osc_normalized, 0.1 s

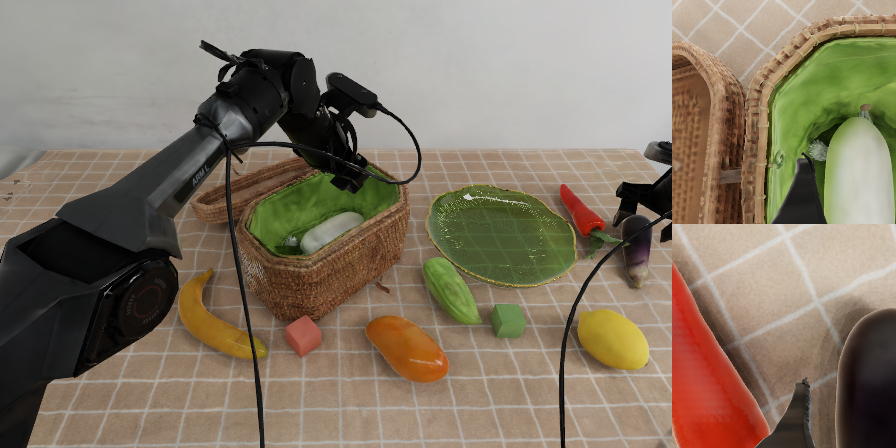R 539 -508 37, 31 -6 -95, -44 -89 -8, 71. L 527 13 153, 44 -32 -84, -73 -67 -13, 59. Camera 15 27 516, 74 -1 -67, 0 -100 1

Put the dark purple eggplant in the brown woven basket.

[0.004, 0.001, -0.025, 0.005, 0.001, 0.000, -0.43, -0.001, -0.002, 0.013, -0.007, -0.005, 0.001, -0.20]
